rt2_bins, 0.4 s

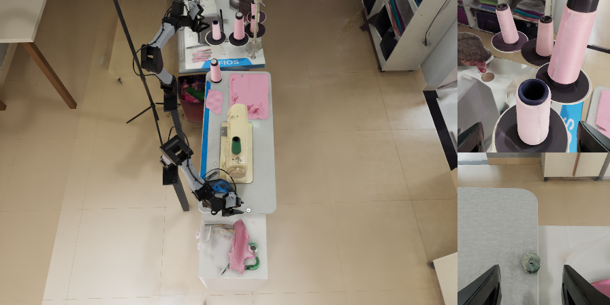R 351 -505 60, 89 -8 -45, -8 -100 1, 46. L 238 498 303, 86 34 -39, 37 -93 2, 68. Camera 262 -1008 1647, 3 45 -89, 100 -8 -1

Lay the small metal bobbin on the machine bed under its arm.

0 128 128 128 128 128 128 135 128 128 128 128 128 128 78
